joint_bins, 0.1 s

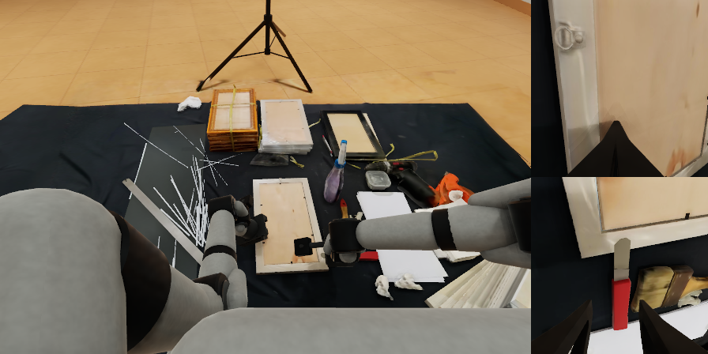R joints -43 29 -89 -87 4 58 -14, 425 -145 84, 29 -17 -94, 96 2 29, 36. L joints 0 -13 9 -71 -3 62 -23, 515 51 24, 26 -51 -82, 5 -84 54, 0. Torso joints 21. Base. Camera 64 60 751, 70 -1 -71, 0 -100 1

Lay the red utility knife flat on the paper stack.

127 138 131 128 129 106 123 108 125 127 129 133 126 128 130 0 128 128 128 128
